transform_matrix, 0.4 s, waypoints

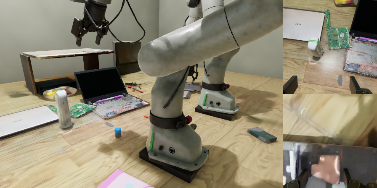R 307 -643 35, -1 2 -100, -88 -47 0, 63. L 349 309 393, 46 -2 -89, 0 -100 2, 88. Camera -290 772 437, 58 -74 -32, -79 -62 0
right matrix: 0.469 -0.883 -0.012 0.307 -0.883 -0.469 0.015 -0.643 -0.019 0.004 -1.000 0.035; gripper: 0.063
left matrix: 0.886 -0.004 0.464 0.349 0.007 -1.000 -0.022 0.309 0.463 0.023 -0.886 0.393; gripper: 0.088

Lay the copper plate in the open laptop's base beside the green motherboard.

right matrix: 0.468 -0.884 0.001 0.309 -0.884 -0.468 0.000 -0.646 0.001 -0.001 -1.000 0.024
